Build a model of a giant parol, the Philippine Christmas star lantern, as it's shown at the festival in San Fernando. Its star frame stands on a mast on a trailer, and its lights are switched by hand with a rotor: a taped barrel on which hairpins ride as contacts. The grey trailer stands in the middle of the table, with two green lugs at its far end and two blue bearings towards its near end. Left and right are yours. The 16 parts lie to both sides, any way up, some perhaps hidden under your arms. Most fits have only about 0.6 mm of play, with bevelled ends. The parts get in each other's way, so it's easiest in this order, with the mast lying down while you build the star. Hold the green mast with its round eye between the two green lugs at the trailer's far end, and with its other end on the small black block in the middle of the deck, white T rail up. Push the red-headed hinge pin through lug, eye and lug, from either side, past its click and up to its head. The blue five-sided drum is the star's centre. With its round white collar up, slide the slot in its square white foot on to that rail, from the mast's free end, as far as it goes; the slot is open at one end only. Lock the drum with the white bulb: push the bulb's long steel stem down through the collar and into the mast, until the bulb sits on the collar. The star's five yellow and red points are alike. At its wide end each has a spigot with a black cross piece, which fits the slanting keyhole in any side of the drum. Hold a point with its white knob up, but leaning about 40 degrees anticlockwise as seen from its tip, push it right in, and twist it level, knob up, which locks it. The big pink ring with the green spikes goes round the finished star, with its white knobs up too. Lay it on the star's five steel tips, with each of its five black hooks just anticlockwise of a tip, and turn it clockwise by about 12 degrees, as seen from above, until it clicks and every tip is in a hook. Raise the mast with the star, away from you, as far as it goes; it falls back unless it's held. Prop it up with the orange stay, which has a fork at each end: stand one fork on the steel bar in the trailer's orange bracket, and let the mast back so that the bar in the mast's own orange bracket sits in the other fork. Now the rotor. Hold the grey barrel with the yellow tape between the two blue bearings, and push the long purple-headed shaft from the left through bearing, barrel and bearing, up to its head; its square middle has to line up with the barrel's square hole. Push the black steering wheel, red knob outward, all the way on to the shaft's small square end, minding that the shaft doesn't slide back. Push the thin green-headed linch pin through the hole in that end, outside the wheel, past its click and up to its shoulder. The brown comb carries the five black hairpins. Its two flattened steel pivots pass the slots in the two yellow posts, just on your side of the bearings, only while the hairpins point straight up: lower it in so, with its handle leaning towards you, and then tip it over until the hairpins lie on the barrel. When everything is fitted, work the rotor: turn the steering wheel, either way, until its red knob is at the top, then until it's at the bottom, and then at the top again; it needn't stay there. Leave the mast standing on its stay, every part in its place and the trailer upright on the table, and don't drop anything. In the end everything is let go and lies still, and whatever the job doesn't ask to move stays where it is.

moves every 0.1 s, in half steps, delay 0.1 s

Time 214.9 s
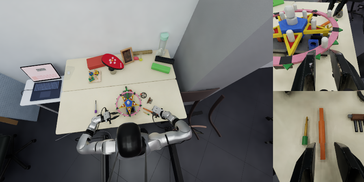C567 R532739300437570533542496591027e572673257 L464723290591526533535500406020e416693233

R501502496
R501502496
hold
hold
hold
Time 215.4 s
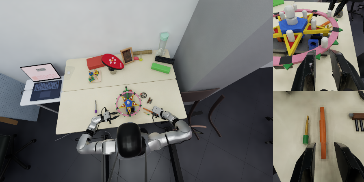C567 R532739300437571532542496591027e572673257 L464723290591526533535500406020e416693233

R496514503
R489526507
R489526507
R493524507502502498500
R491520505
R491518505
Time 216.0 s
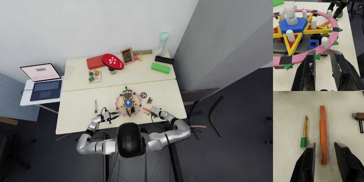C567 R530743301437570533542495591027e572676259 L464723290591526533535500406020e416693233

R494512503
R493512505
R489512505
R489514507
R491510505
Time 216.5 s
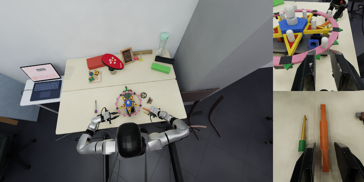C567 R528746302437570533542495591027e571679260 L464723290591526533535500406020e416693233

R496506503
R498504502
R496502499
R498504500
R498504500498500500473
R500504500498500500473
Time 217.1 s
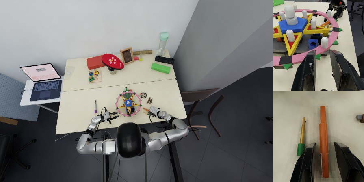C567 R527747302437570533542495591020e571680261 L464723290591526533535500406020e416693233

R502502500500500500487
R502502500500500500490
R502502500500500500490
R502502498500500500490
hold
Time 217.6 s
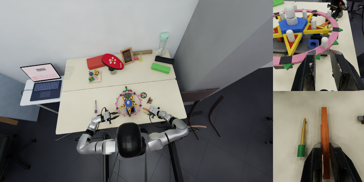C567 R526747302436570533541495591011e571680261 L464723290591526533535500406020e416693233

hold
hold
hold
R500484500 L503486508497494494500
R500466500 L504474517492488485500
R497448510505498509490 L511460528487480476500
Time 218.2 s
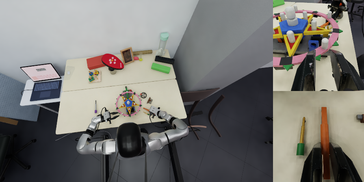C567 R528746302438571533542494591011e571680261 L465722290591524534536498407020e416693233

R487434523511492522490 L516452536485474472500
R485438540520488535490 L521450539484472470504
R489442553523488539490 L525450539482472469500
R487434559527488544490 L527452538482474467507
R482420560531490542490 L529452538482474467505
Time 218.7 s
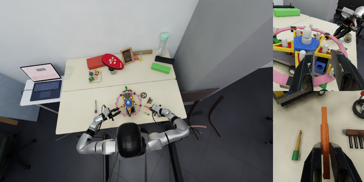C567 R527738307425558533537495593011e571679261 L468713298586511550551478417024e416693234

R475412557533494538490 L528454536484474468506
R467410554536496537490 L526456534484476470500
R473430539527498528490 L518470520491484479500
R465432536531502522490 L518470520491486479500
R453428534538506519490 L519466523489482476500
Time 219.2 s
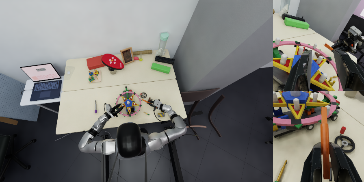C567 R522725317414533539537487592011e570684263 L473705305576500565558457431030e417696236

R454436526532504514490 L518470518490486481500
R446440515535506510490 L518470518489486478500
R438438512541512507490 L519468523487482476500
R427440503546514506490 L525464525484478470500
R426442497546516504490 L523468525480478469500
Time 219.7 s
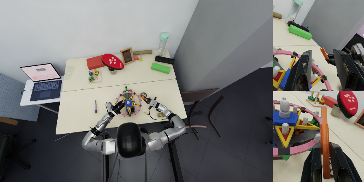C567 R513716322417517553546468583011e569685265 L477698310565493575558440444030e419701239

R431446491546518502490 L516478516488486480500
R433446488546518502490 L509490505495494491500e515520506
R435446486546518502490 L504498499e508514499
R435446486546520504490 L504494499
R441448487544520504490 L502494498
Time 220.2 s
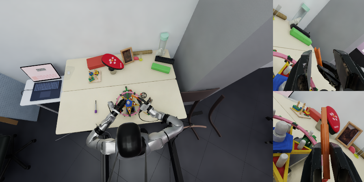C567 R499709321427500568557444561011e566689268 L479696313557492581554429455030e423707241

R449454486538516505490 L504494499
R459460489530514504490 L504494499
R465464490524510503490 L502496498
R471466490520508504490 L502496498
R475468491518506504490
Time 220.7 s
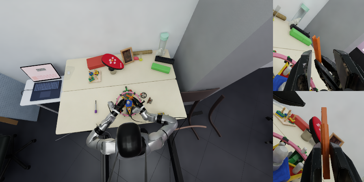C567 R490704320437484576563433539011e560696272 L479695313558492581554430454030e423707242

R477470491515504506490
R479470491513502506490
R479472491513500506490 Le508512497
R477472491513500506490 Le508512497
R481474492511500505490
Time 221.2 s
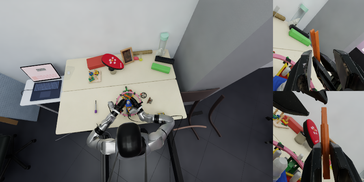C567 R487701319441478578566431530011e556699274 L479695313558491581554430453030e423707242

R487478492507500505490 L498504502
R491480493505498505490
R489478493503494506490
R489478493503494506490
R489480491503494506490
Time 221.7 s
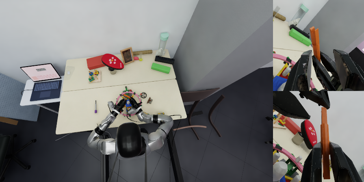C567 R486700319443476578566430527011e554700275 L479695313558491581554430454030e424708241

R493486493503496504490
R496488498
R498492498
R500496500
hold
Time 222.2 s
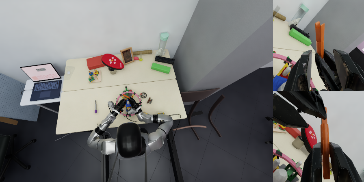C567 R485698318442474577567431527011e554700276 L479695313558491581554430454030e424708241

hold
hold
hold
L507500511496500499500
L514500520494498501500
L519502523492498501500
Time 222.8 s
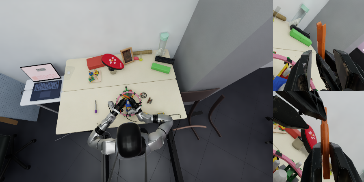C567 R485698318441473577567431527011e554700276 L480695314557492582555430454030e424709242

L518506518490498501500
L511506511492500499500
L511504509
L511502509
L513498512
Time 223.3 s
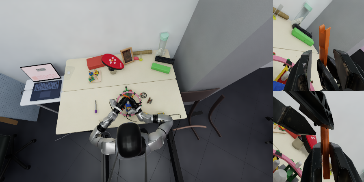C567 R485698318442473577567431527011e554700276 L482695318556495583556428458030e427710247

L512500514e516512514
L511500511e517514512
L505498507
L499496504
L502494502
